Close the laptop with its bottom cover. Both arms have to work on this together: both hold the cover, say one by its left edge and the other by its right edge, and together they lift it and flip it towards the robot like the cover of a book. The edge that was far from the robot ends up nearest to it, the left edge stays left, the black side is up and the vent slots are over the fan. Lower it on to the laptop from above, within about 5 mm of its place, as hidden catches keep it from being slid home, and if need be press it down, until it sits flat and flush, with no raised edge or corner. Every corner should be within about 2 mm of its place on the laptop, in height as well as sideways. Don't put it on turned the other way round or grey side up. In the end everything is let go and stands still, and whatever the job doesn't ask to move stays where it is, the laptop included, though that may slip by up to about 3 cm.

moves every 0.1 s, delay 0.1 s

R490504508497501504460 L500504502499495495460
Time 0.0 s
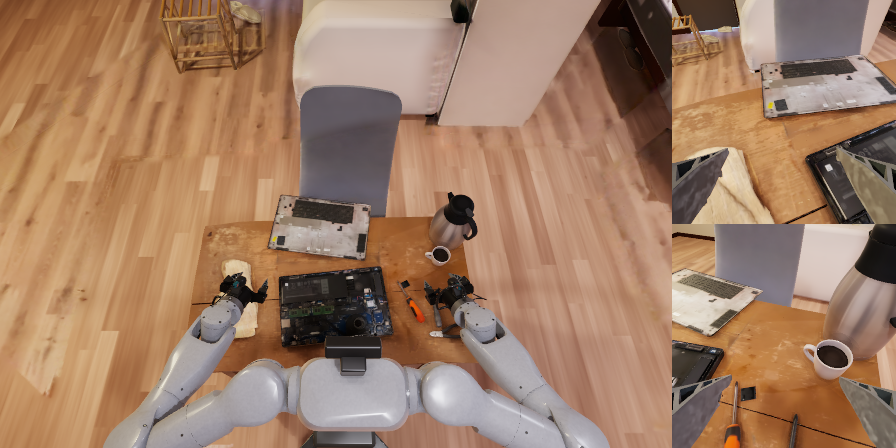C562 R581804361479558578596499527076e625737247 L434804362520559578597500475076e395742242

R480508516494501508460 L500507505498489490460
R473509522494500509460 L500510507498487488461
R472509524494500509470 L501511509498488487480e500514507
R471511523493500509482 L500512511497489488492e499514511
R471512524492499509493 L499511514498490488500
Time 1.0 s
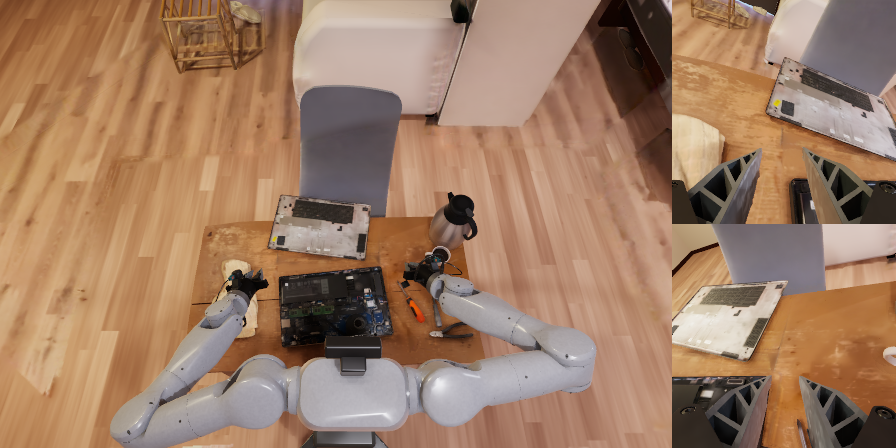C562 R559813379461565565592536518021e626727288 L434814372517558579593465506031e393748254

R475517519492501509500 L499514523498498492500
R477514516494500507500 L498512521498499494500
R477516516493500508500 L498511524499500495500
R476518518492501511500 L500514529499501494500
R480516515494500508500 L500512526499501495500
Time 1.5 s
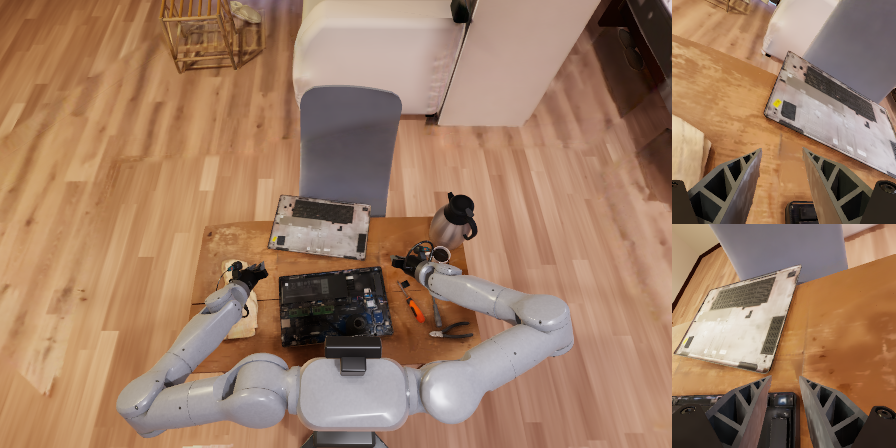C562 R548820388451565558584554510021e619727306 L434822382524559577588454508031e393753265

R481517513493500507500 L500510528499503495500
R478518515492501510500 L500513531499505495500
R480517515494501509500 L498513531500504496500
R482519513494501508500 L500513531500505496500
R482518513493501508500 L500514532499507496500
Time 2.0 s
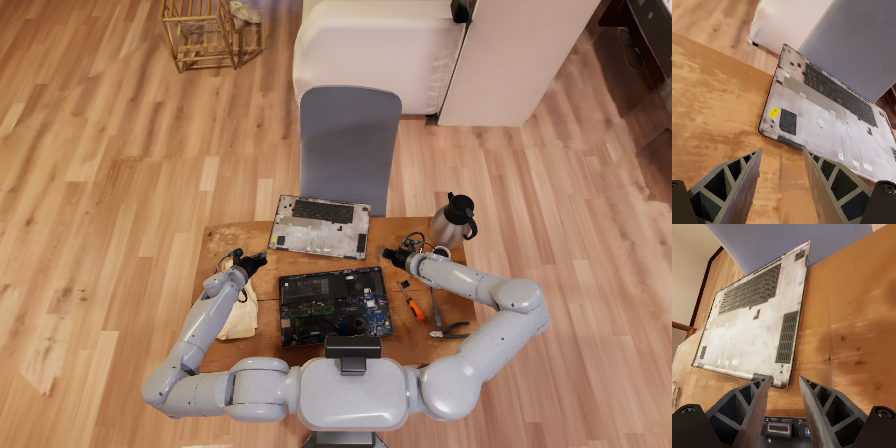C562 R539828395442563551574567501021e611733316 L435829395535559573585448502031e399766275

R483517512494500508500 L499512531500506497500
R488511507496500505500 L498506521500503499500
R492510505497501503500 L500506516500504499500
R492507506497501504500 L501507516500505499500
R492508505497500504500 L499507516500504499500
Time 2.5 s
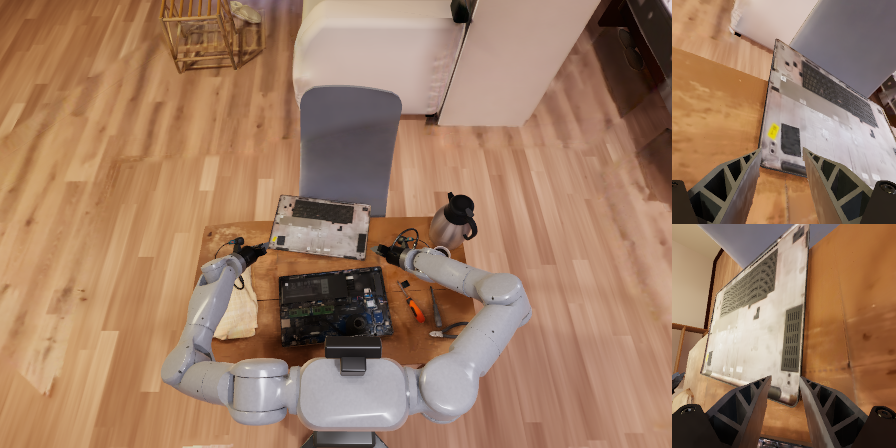C562 R533833399436561547567574494021e605739322 L435834406544558569583445493031e405771287

R494507505498500503500 L500505514500503499500
R495505504498500502500 L499504511500502500500
R495504503 L500503508500502500500
R496503503499500502500 L500503506
R496503502 L500503506499502499500
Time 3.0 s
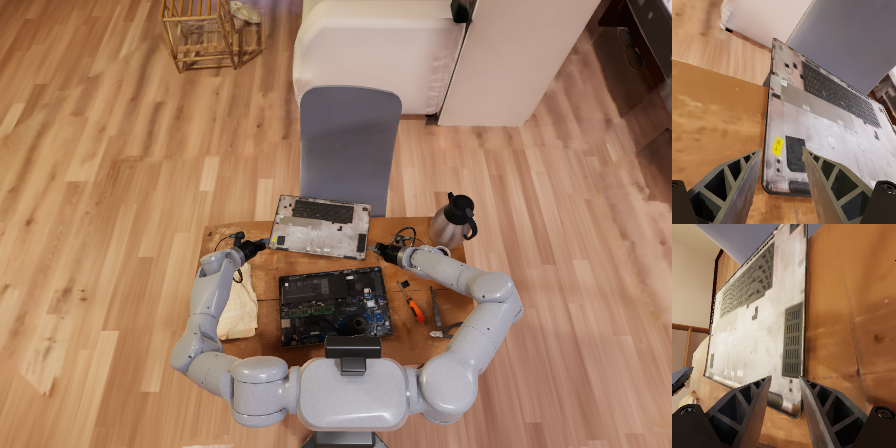C562 R531836401434560545564577492021e601742324 L435836411547558567583445490031e409772294

R497503502499501501500 L501503506
R496502502499500502500 L499502506500501500500
R497503502 L500502505
R499502502 L500501503
hold
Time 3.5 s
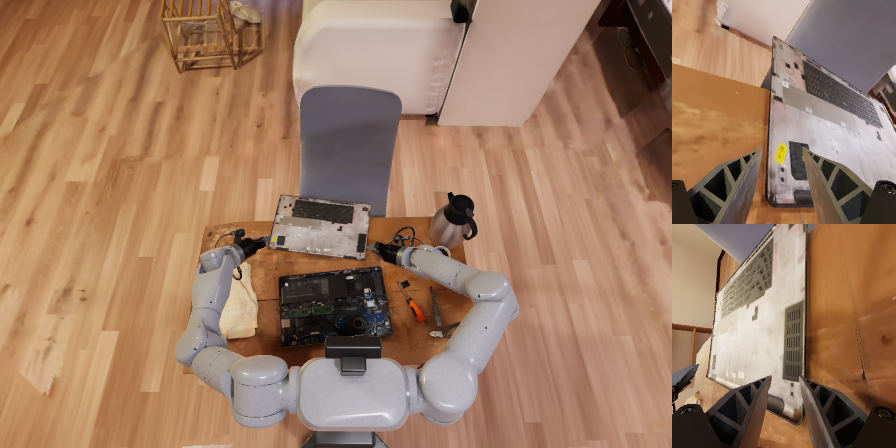C562 R530837401433559545563578491021e600744324 L435837413549558566582444488031e411772298

hold
hold
R500508502 L502508500500501500500
R501515504 L503514500
R501513501 L502512499
R498509500 L503506500
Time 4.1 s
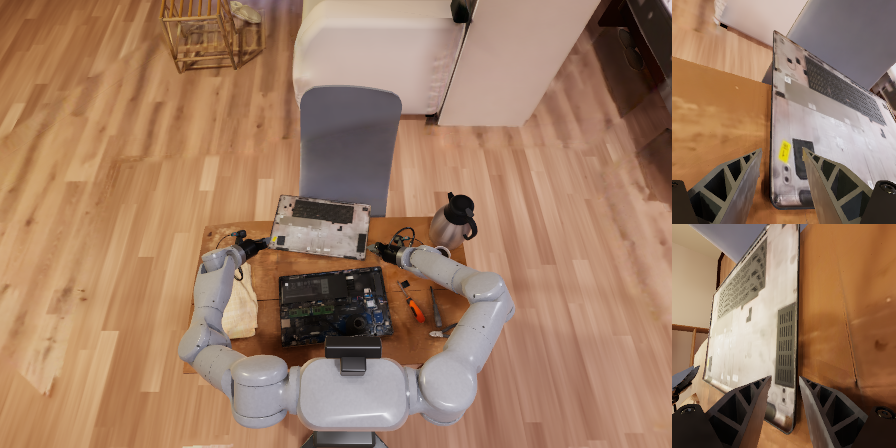C562 R530841403433559545562578491021e598747325 L436840413549558565582444488031e412773299

R496507500 L504504500
R495506500 L505504499
R494504501 L505503499
R493502502 L504502499
R492501501 L503500499
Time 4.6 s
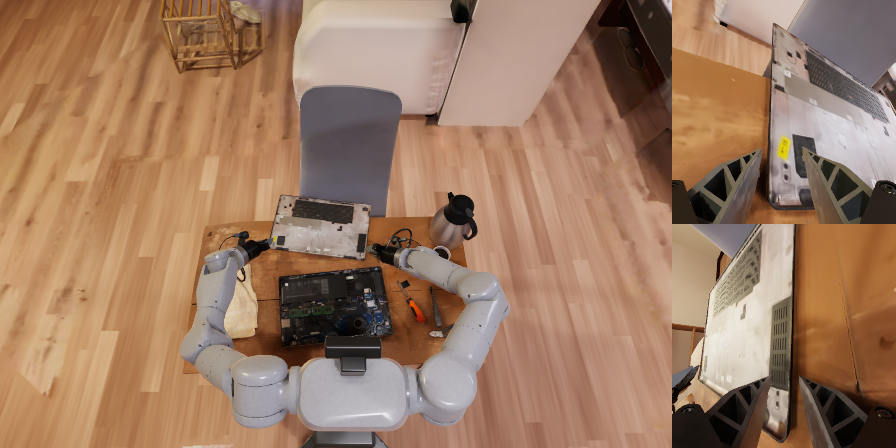C562 R528843403433559545562578491021e596748326 L438842413549558565582444488031e413774299

R494501500 L501500499
R494500499499500501500 L502499499
R493499499499500502500 L502499499
R494499499 L502499499
R495496499501500504500 L502498499
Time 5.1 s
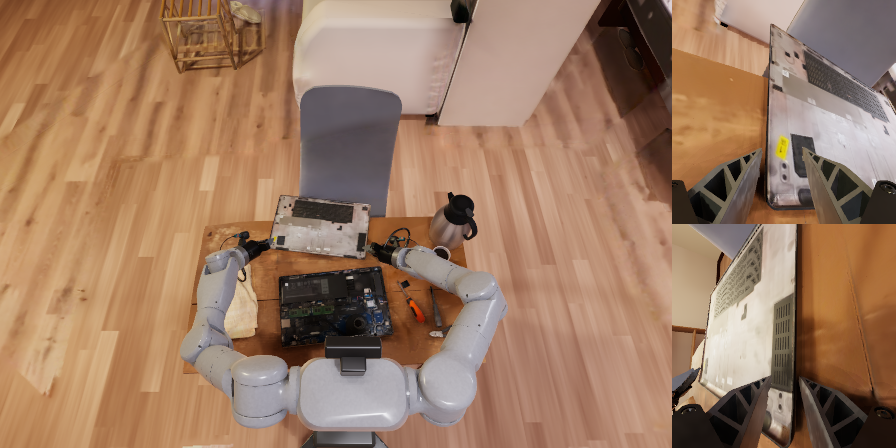C562 R527843404433559545561578490021e595749326 L438841413549558565582445488031e413774299

R496494499501500507500 L503498499
R498495499501500507500 L502498500
R500498500500500503500
hold
hold
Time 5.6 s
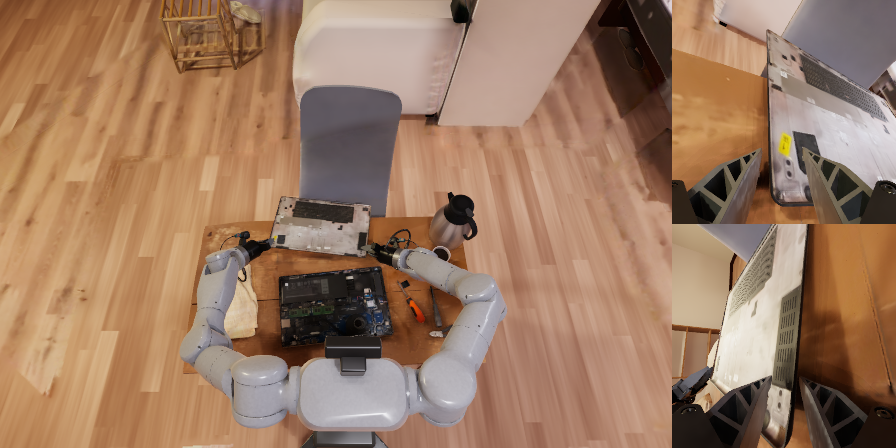C562 R525841403428553545555583491021e595750326 L439841412549558565582444488031e413774299

hold
hold
R500497501494500500480
R500495501488500500480
R499491504486500500490 L499500500
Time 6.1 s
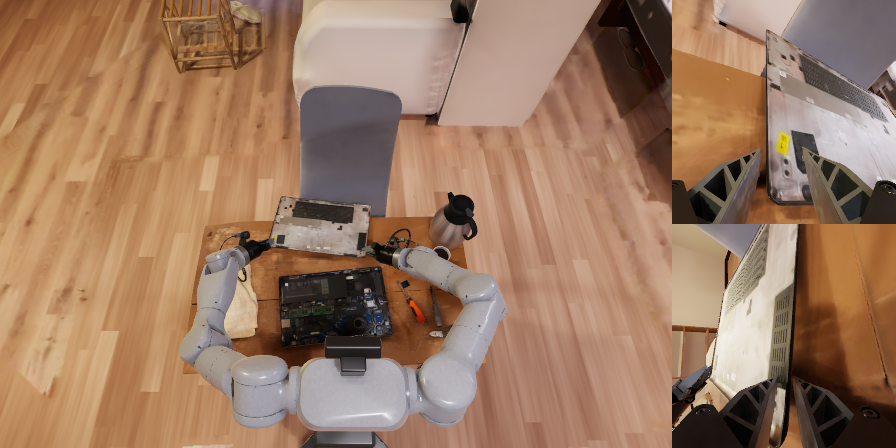C562 R525840403428556540555582483011e595750326 L439841412549558565582444488031e413774299

R499493503487500499490 L497501501
R499495503492500499490 L497501501
R499498502 L498502500494500495500
Re503507496 L500503499488499489500
Re504508495 L500501503488498489500
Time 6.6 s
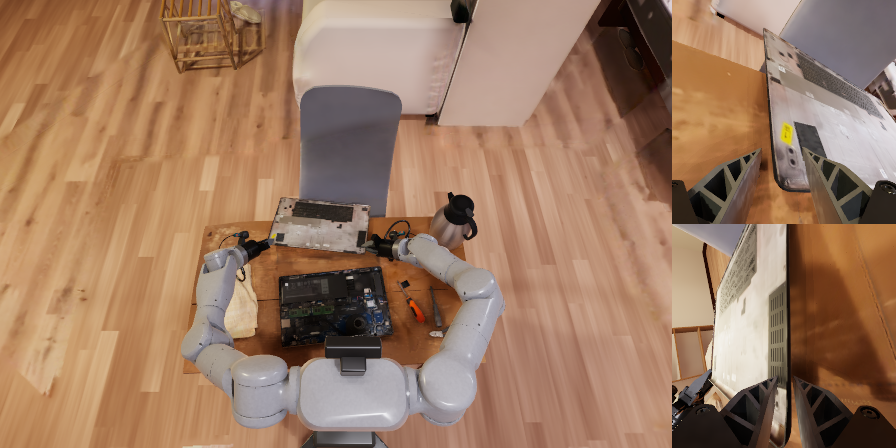C562 R524838404428561533555579474011e594748327 L438841412555559559576435494031e416772304

R501502498 L501501506489499490500
R502503498 L502501506490499491500
R502501499 L500500505495499496500
L499501502
L499502500
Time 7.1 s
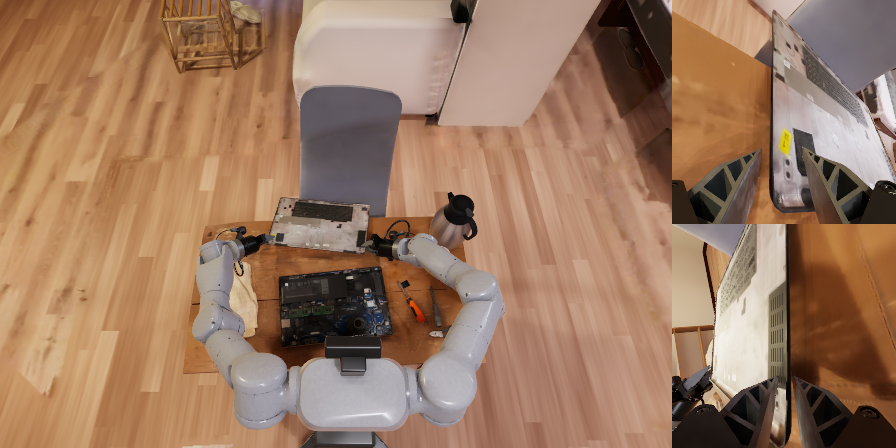C562 R525838404428561533555579473011e594749327 L439841414560559554569428502031e420770312

hold
hold
hold
hold
hold
L500501499500500500469
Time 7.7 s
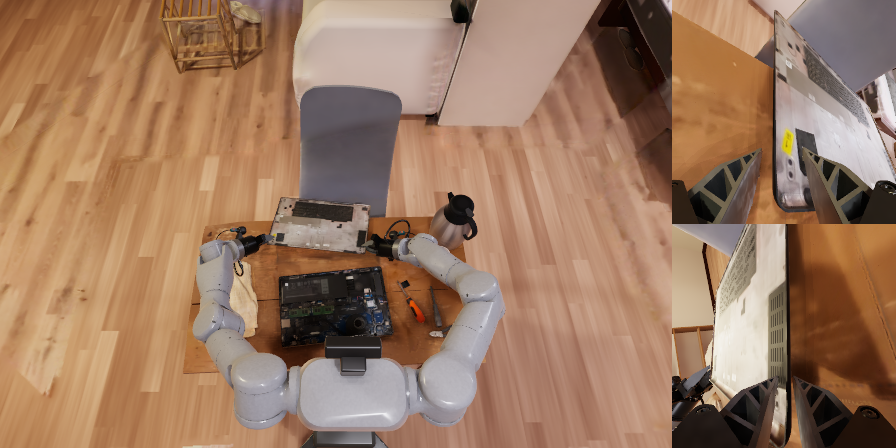C562 R525838404428561533555579473011e595749326 L439841414560559554569428502031e420770313

L500501499500500500469
L500500499500500500483
L499500499500500500483
L499501500499500500483
R498495499505500500490 L499493498504500500490
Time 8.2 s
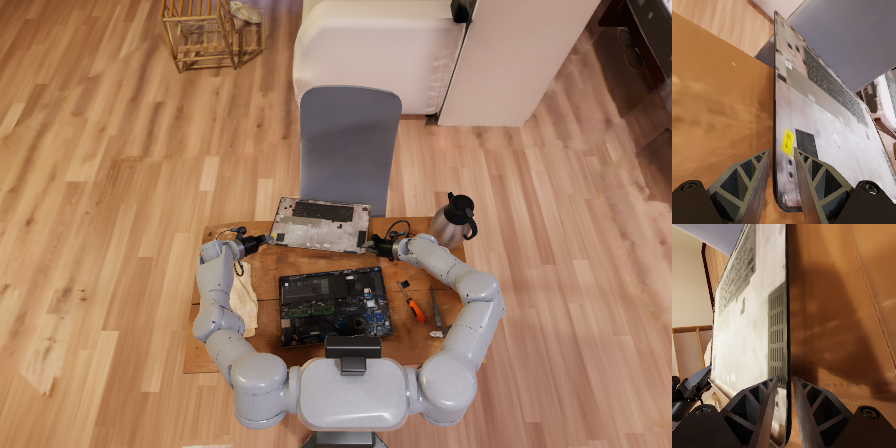C562 R525838404428562533555579473011e596749326 L439841414561559553569427502017e419770310

R498490497511500500490 L499486497508499501490
R498484495515499501490 L499478494512500501490
R499481494517500501490 L500473494515501500490
R499487495510500501490 L500483495509501500490
R500495498503500501490 L501494497
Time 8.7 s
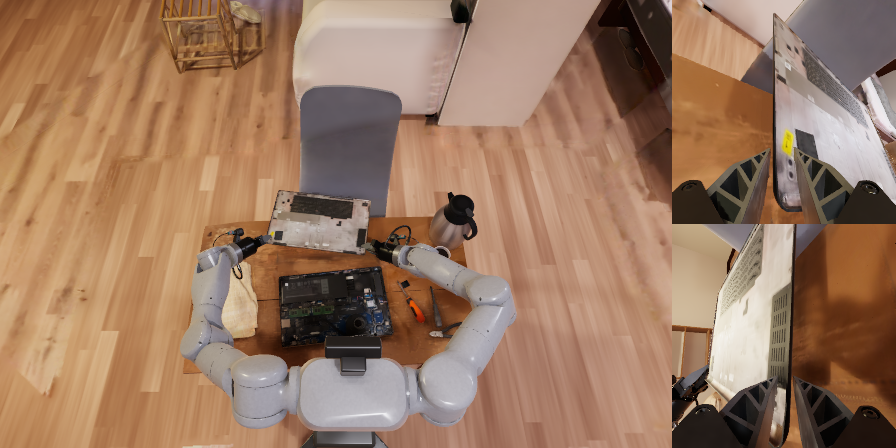C562 R525833401429554545556582491011e601747323 L439833411559550563570430490017e413772301

R500497502 L502497501
R499497502 L501497501
R500497502 L501497501
R500497502 L501498501
R499497502
R499498501
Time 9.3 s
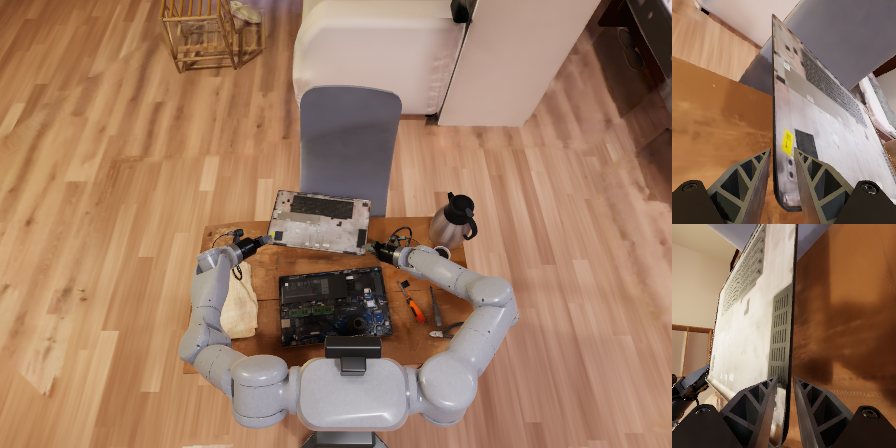C562 R525833401428553546556583492011e602747322 L439833412559550563570430489017e412772299

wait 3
R500495498505499501490 L501496496503502498490
R501490495509498502490 L502492492505504496490
R502487491513496503490 L502490486506507495490
R503485490517495503490 L503489485507509495490
R503486490518494503490 L503490484508510497490
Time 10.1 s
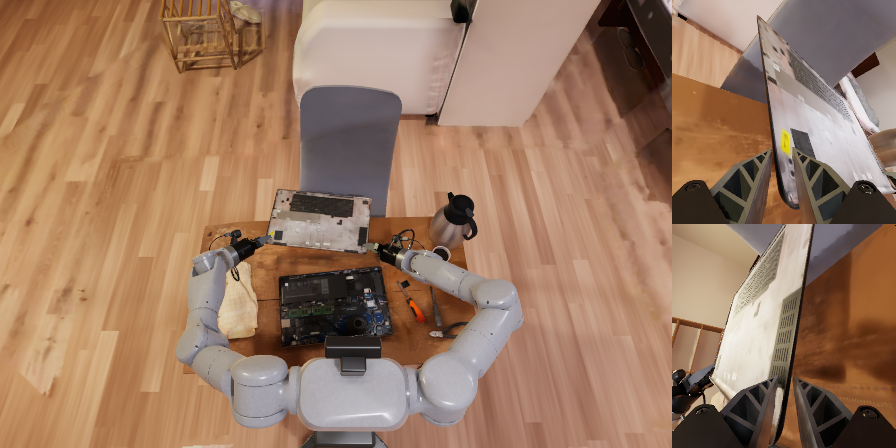C562 R526826400425541552553584511011e605747320 L440827408568538562563426476014e411772299

R503487490517493502490 L503489485509510498490
R503488491517492501491 L504490485510510499490
R503487491517492501491 L504492485510510499490
R503488491517492500491 L504494485510510501490
R504488491517491500491 L504495486510510502490
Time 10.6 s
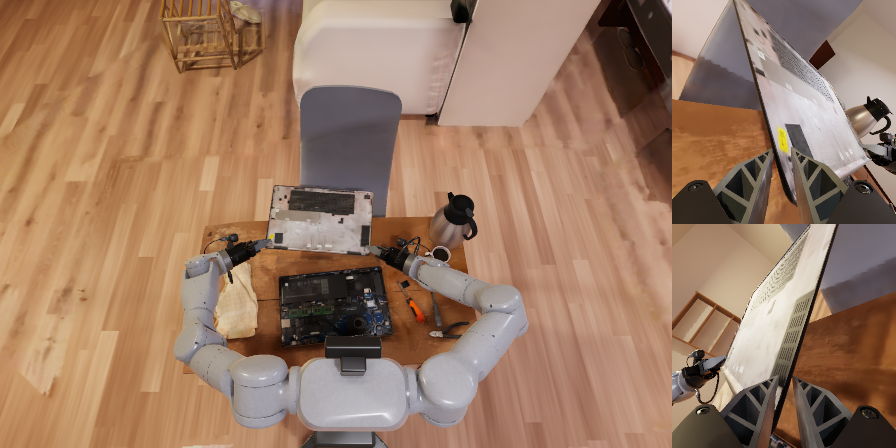C562 R528819396417522551548576544011e607748317 L441819401580524555554432451013e410770299

R504489491517491498491 L504495485511510504490
R504490492516491497491 L504495485511510505490
R504490491515490495491 L504494484511509507490
R505489492516490493491 L504494485511509508490
R505490492515490492491 L505494484511508509490
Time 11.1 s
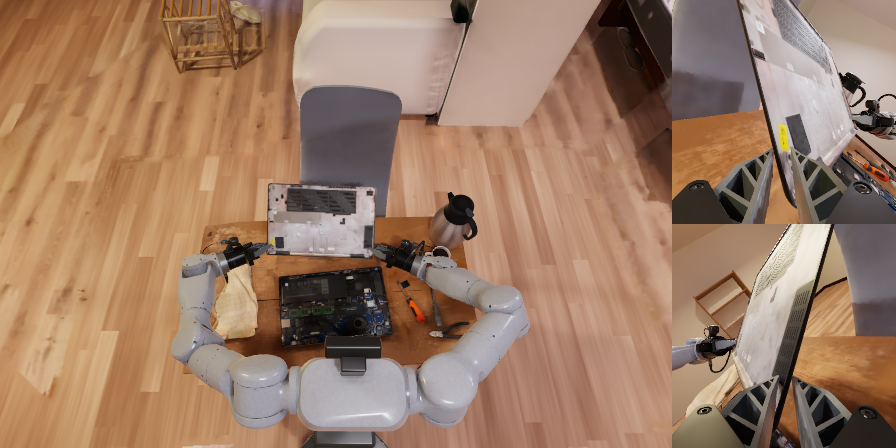C562 R530813391410514541542555572010e608747317 L443815394587521545549449430012e408768298

R505490493514490491492 L505494485512508509490
R505492494514491489492 L505495484512507510490
R505491494514491489492 L505494486511506510490
R504493493513492489492 L505495486512505511490
R504494494514493488493 L505496486512504511490
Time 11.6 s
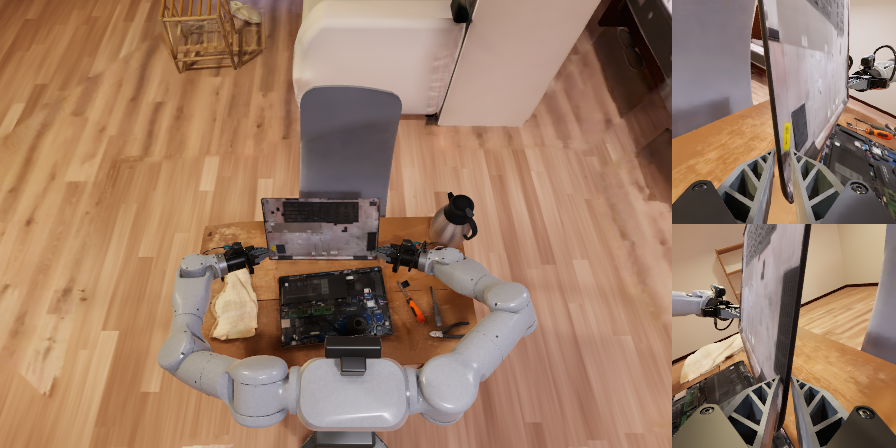C562 R532810387408524530536524590007e610740316 L446812387587528541548477415009e401764290

R503496493514494488494 L505499485512504510491
R503497494515495489494 L505500486513504510491
R503499494516496491494 L505501488514503510492
R503500494516496491494 L505502488515503510492
R503503493516496492494 L505504487516503508492
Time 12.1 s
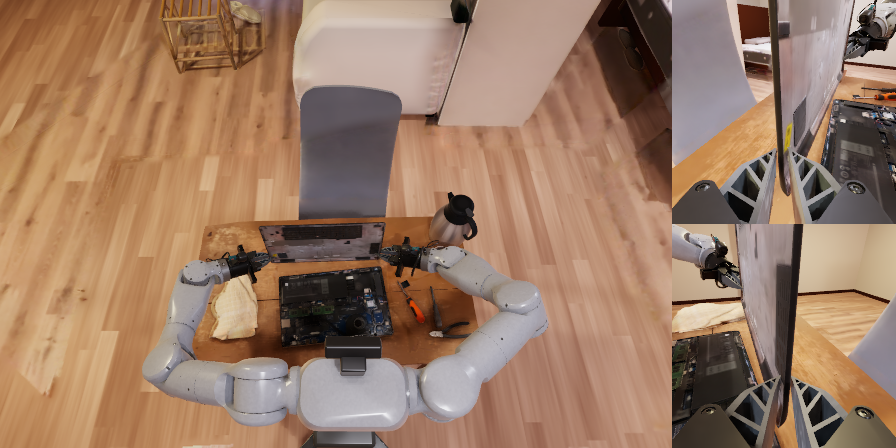C562 R534810384410533530529494595007e612735314 L447812382584533544545506411008e397760283

R503503494517497494494 L505505487517503507493
R503506494518497496494 L505506488517503507493
R502507493518496496495 L505506488516503507494
R502509493517495495495 L505507489516504507494
R502509492516495495495e504511492 L505507489516504508495
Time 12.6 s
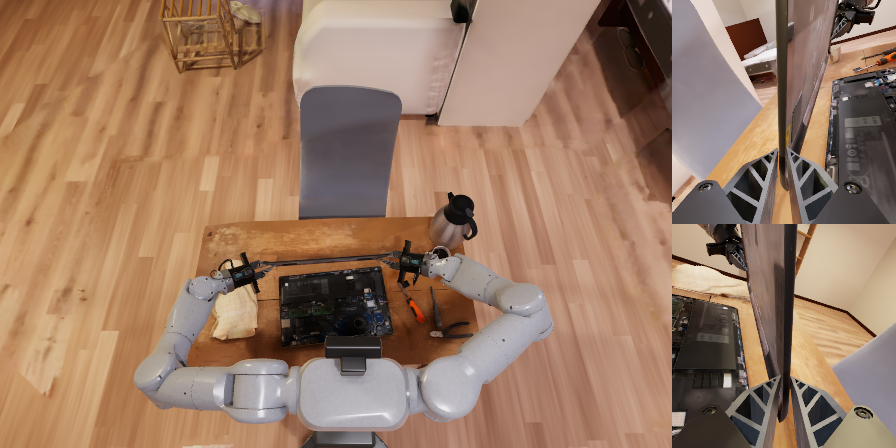C562 R536812381411532534519459589006e614734312 L449815376582530549536539415005e395757277

R503509493516496496495e505513492 L504506490517504508495
R503509494517496496495 L505507489516505508495
R502511494517495495495 L504508490516505509495
R503511495517495495495 L504507492516505509495
R503511496516495495495 L504506492515505509495
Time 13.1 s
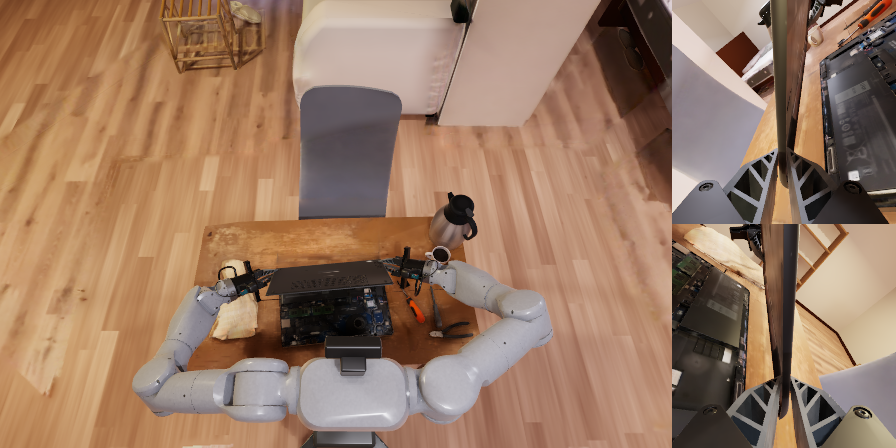C562 R537816379411529534506432573006e615739310 L450819372581529551520568429006e395758273

R503511496516495495495 L504506493515505509495
R502510497516495494495 L504505494515505509495
R502511497516495493495 L503505495515506509495
R502510498516494493495 L502505496514507510495
R502509499515493492495 L502507496513507511494
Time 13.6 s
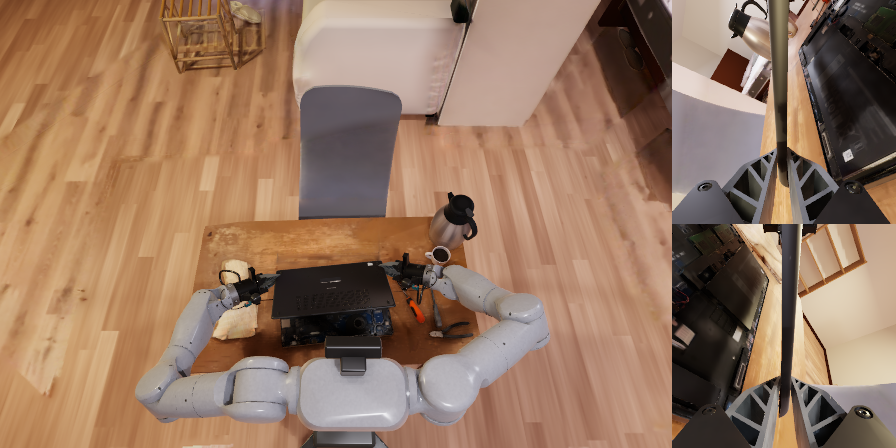C562 R538821377410529534490413549007e615742309 L451823370581530550499586450007e396761271

R501510498514492490494 L501506498512507512493
R502509499514492489493 L500505498511507513493e497495503
R502508500513492489492 L500504499511508514492e495490505
R502507501513492488491 L499506497510509515491
R502508501513492487490 L499505498509508515490
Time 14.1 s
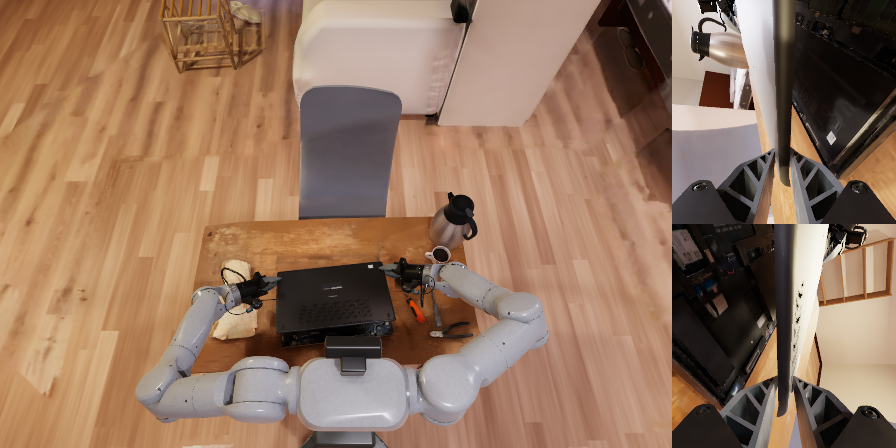C562 R538825376412539529467408523012e615741310 L452826369579540546471591471011e396760271

R502508499512492486489 L499506499508507516490
R502508499511493485490 L499505499507507516490
R502507499510494485487 L499505498507507517490
R501504500506497491486 L500502498504504510490
R501503500505497492486 L501502498503503509490
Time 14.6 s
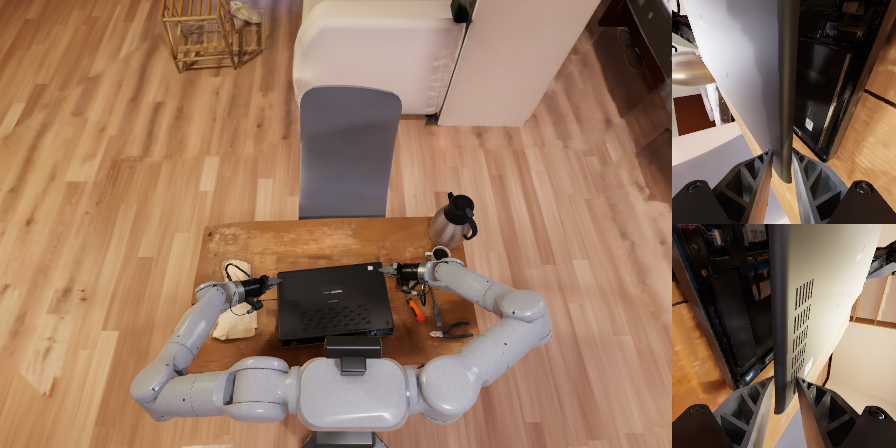C562 R539829376420554527445417503016e615738310 L451829369572554544446583486014e394756271

R501506499507496488490 L500505497504504512490
R501504499506497490490 L501504497503504510490
R500504498506497490490 L501504497503503511490
R500506499507497487490 L502505498504503514490e496490502
R499504499505497490490 L502503497503503511490
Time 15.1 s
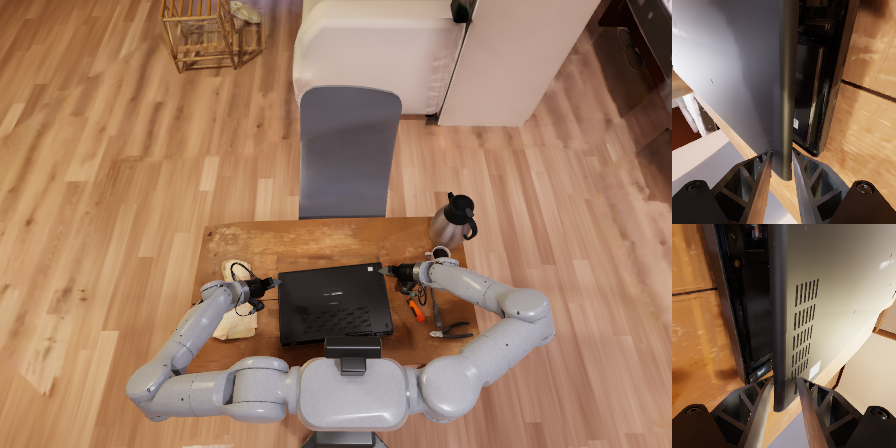C562 R540832376432566530429430491018e616735310 L450832368560566545429570493014e393754271

R499500499502499496490 L502500497501502505490
R498500499 L502499499
R498500498 L503499499
L503499499
L503499499
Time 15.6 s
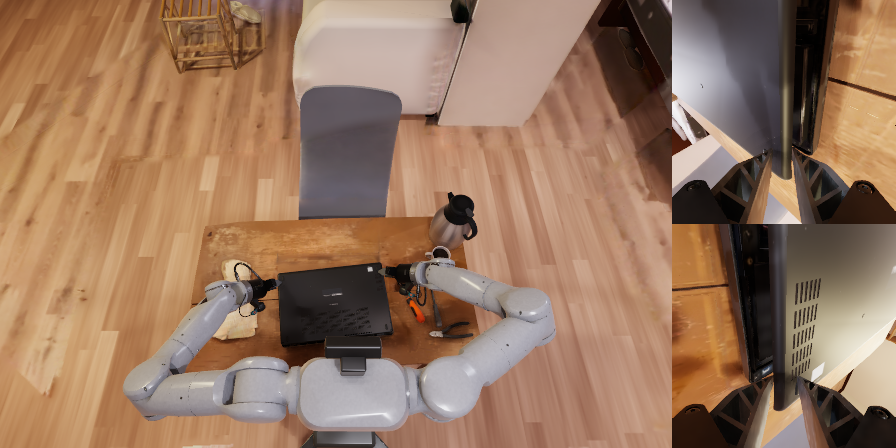C562 R540832376434568531426434489018e616734310 L450832368557568545425566495014e392752272

L503499499
L503499499
L503499499
L502499499
L502499499
L502499499
L502500499
hold
L502500499
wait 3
R500504500 L502503499
R500507500 L503507499
R500506500 L502506499
R499505500 L502505500
R499505501 L501505500
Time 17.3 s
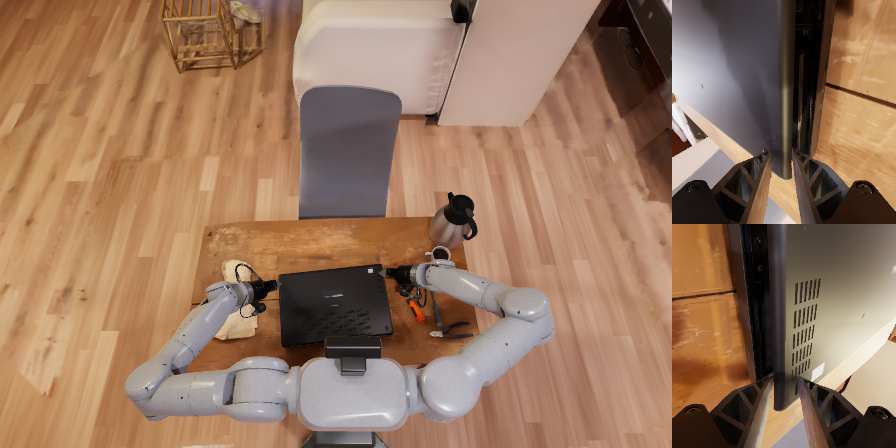C562 R540834376434568531426433489018e615735311 L451834368557569545425566496014e393753272

R499506500 L501506499
R499504500 L501504499
R499504500 L501504500
R499505501 L501505500
R499505501 L501505500
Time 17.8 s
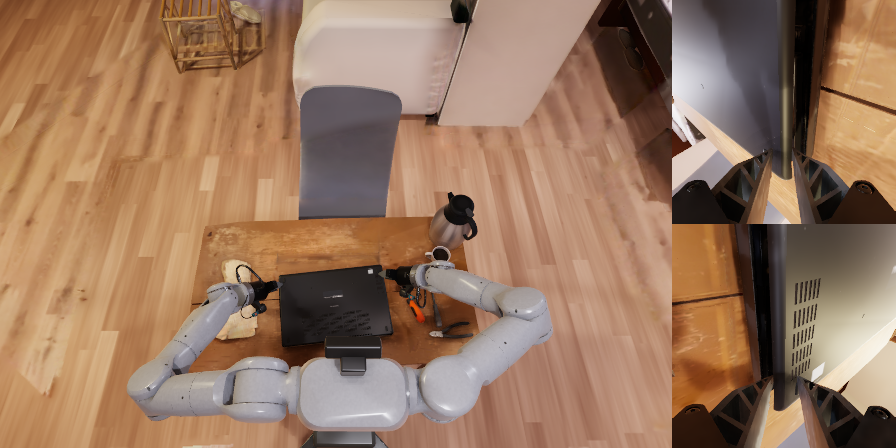C562 R540836376434568531426433489018e615736311 L451836368557569545425566496014e393755272

R499503500 L501503500
L501502500
hold
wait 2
R501500500500500500514 L499500500500500500514
R502500500500500500509 L498500500500500500512
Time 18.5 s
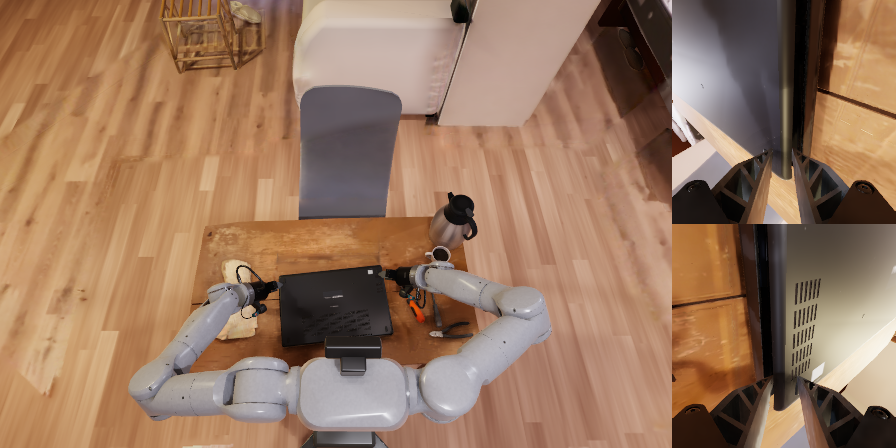C562 R540837376434568531426433489019e615736311 L451837368558568545425566496015e393755272

R509499501500500500507 L492499499499500508510
R518499504 L483500499498499517500
R519490496 L488489491499500512500
R515480487 L493480483501500504500
R504481477 L499487473
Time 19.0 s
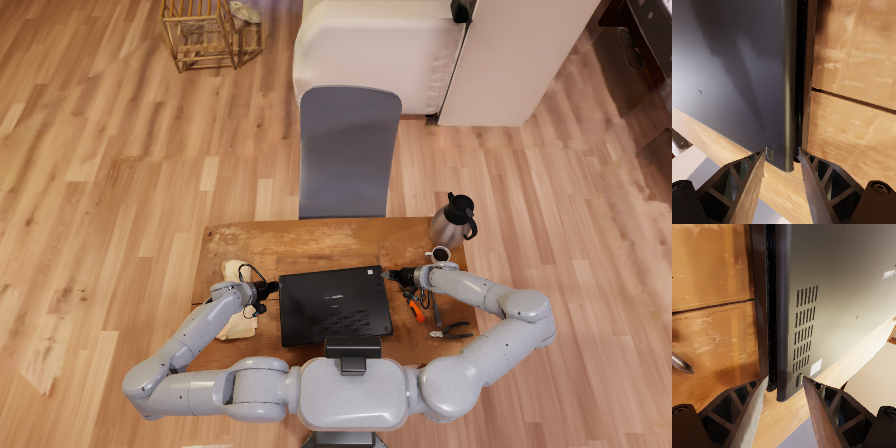C562 R543833372433568530427433489027e617735307 L449832364549575544418557495025e391747272

R498488474 L507494468
R495493471 L512497466
R494500472 L512504467
R494506474 L512511468
R495510475 L510513472
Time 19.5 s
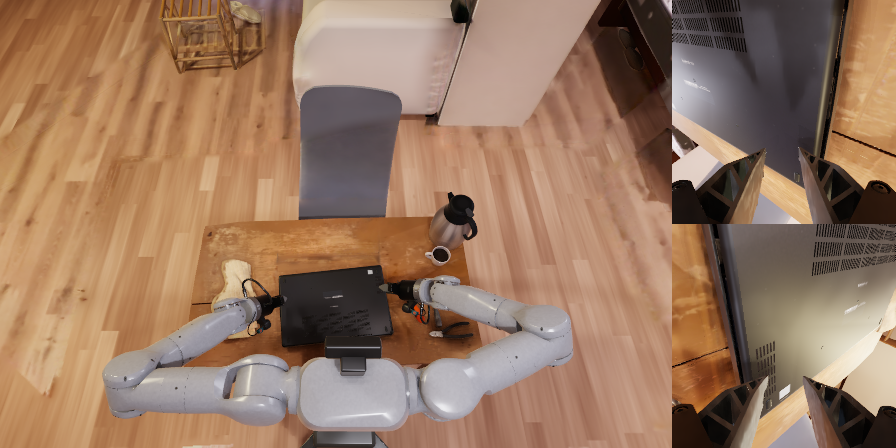C562 R539830358433567531427433488027e622732299 L457830350549575545417556496025e388731273

R498508483 L505509482
R501510491 L500510491
R502512496 L497513496
R503513498 L496513498
R504511500 L494512500
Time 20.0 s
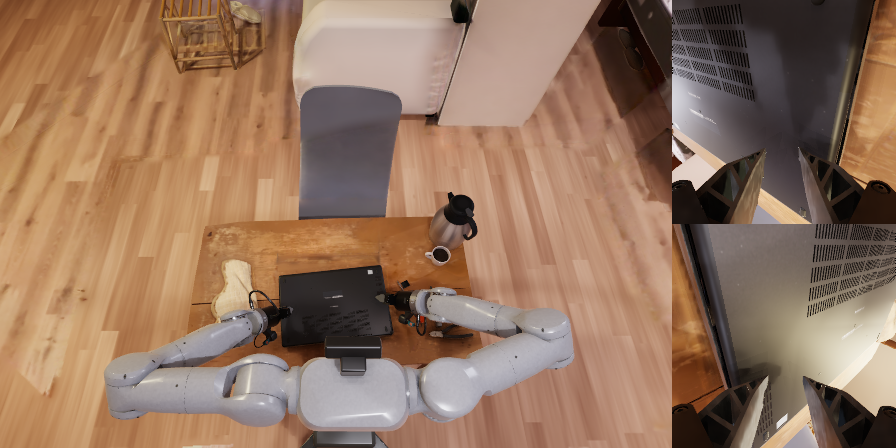C562 R537833352433567531427432489027e623734298 L460834344549575544417556496025e388733272

R505510502 L493510501
R504510502 L493510501
R506499501 L492499501
R507488501 L491488501
R506489503 L492490501
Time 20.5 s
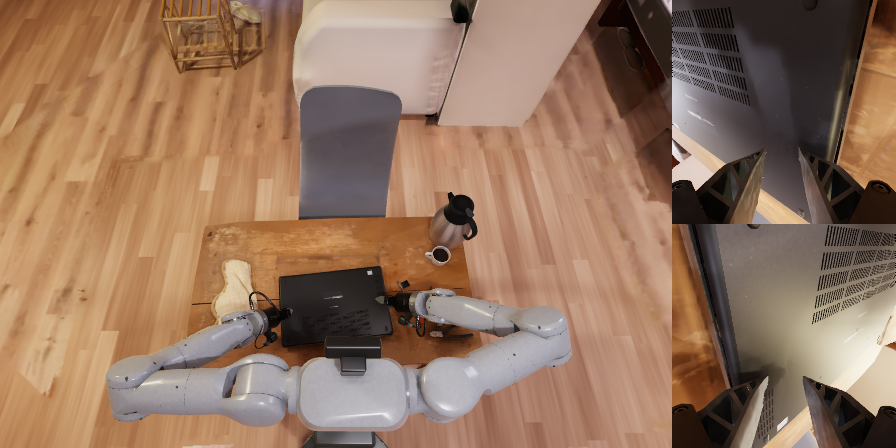C562 R537833352433568530427432489027e622734299 L460833344549575544418557495025e389734272

R505496505 L493498501
R504501503 L495502501
R504501503 L495502502
R504501503 L495502502
R504501503 L494502502
R504501502 L495502502
R503501502 L497501501
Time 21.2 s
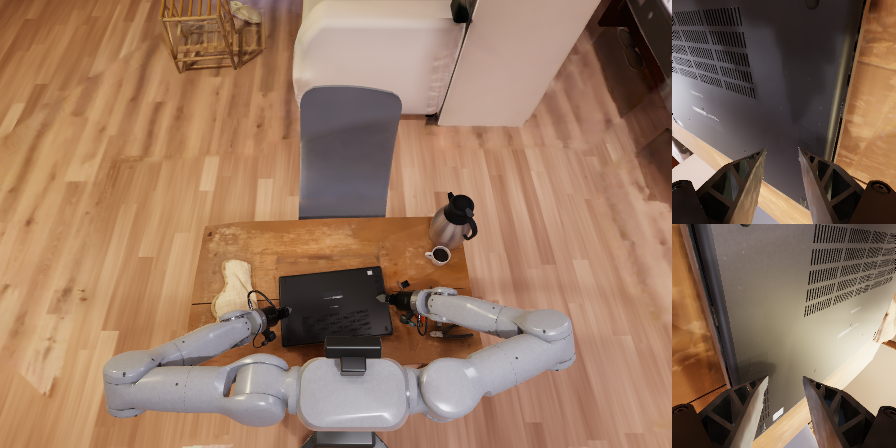C562 R538832352433568531427433489027e623733297 L458832344548576544417556495025e388730273

R502501501 L498501501
hold
hold
hold
hold
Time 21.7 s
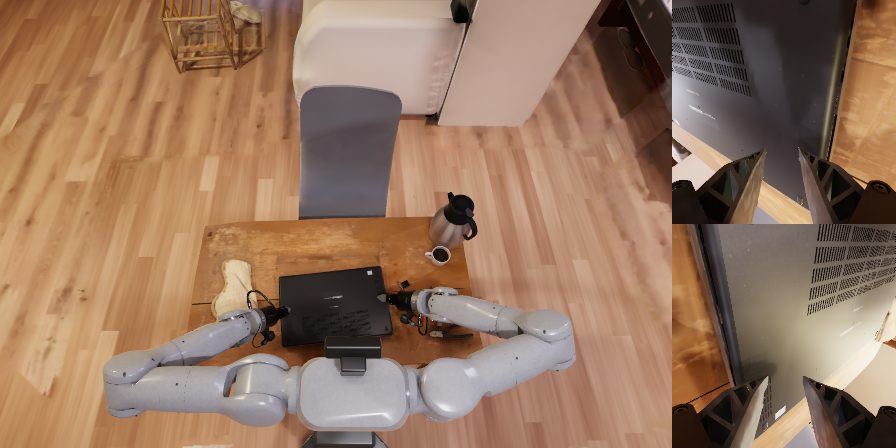C562 R538832353434568531426433489027e624733295 L458833344548576544417555495025e389726274

R511486504 L489486502
R521472509 L477472503
R525470514 L471473503
R525475515 L472480503
R515487509 L483490502
R506494506 L492497501
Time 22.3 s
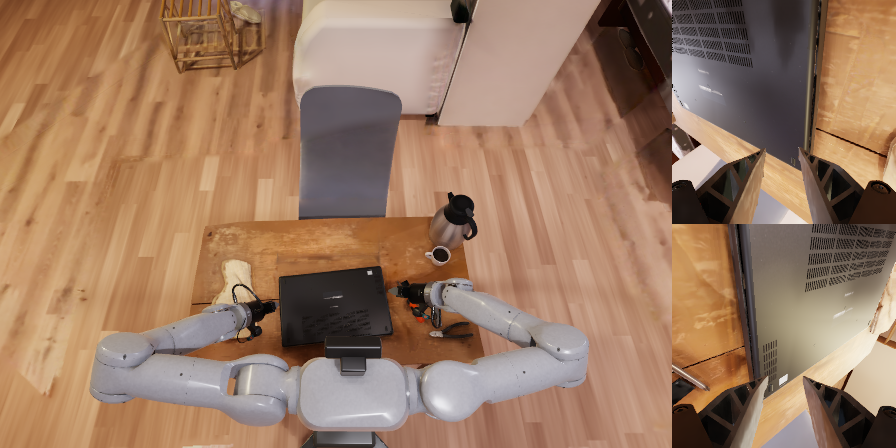C562 R549822357434568531426433489027e627730287 L447822346548576544417555495025e391710279

hold
hold
hold
hold
hold
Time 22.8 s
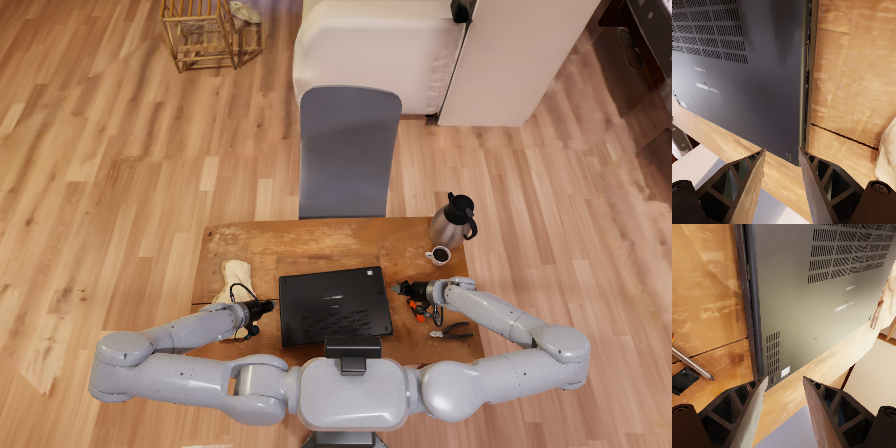C562 R549822357434568531426433489027e627730287 L447822346548576544417555495025e392709279

hold
hold
hold
hold
hold
